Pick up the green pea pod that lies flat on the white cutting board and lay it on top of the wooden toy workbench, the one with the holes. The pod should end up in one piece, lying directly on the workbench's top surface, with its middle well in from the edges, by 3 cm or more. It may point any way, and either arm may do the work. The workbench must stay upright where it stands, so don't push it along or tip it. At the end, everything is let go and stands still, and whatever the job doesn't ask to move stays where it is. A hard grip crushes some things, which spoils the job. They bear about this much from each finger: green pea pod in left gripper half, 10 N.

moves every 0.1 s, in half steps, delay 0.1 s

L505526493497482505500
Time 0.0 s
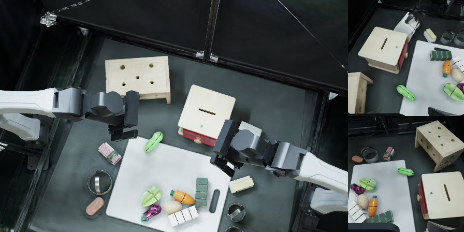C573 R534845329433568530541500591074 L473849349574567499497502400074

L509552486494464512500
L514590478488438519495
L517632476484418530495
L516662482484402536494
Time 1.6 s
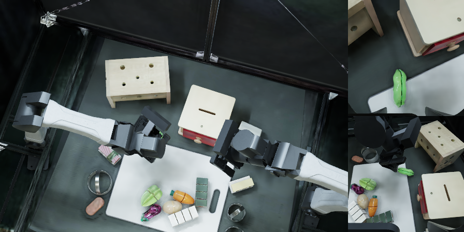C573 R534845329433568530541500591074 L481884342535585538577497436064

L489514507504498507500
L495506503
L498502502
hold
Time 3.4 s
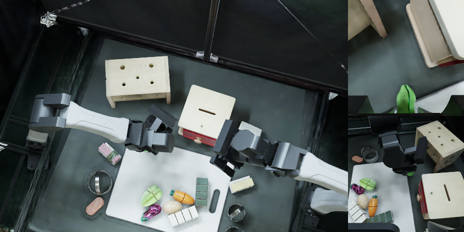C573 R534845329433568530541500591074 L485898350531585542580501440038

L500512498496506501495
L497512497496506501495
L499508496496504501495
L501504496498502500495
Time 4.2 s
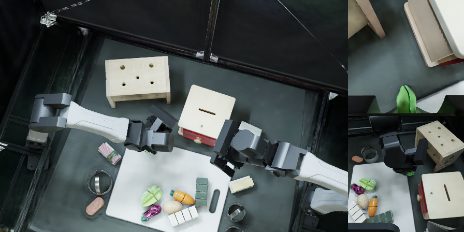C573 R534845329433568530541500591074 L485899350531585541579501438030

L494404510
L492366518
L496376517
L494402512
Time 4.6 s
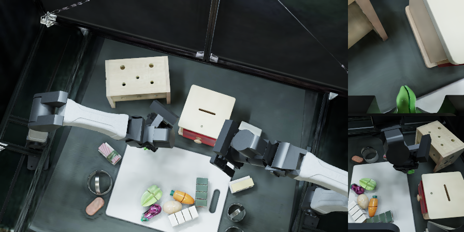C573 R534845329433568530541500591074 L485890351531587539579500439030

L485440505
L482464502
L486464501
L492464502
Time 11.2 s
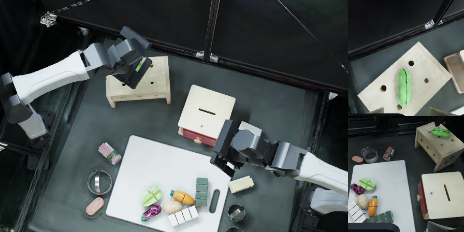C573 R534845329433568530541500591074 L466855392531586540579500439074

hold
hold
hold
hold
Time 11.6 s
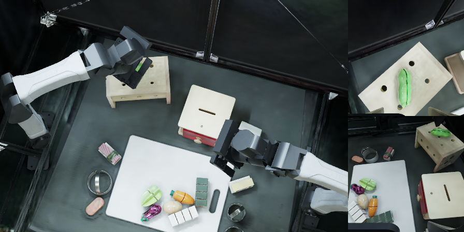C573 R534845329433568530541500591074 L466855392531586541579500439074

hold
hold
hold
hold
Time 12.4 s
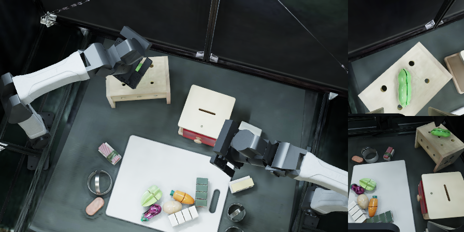C573 R534845329433568530541500591074 L466855392531586540579500439074

done
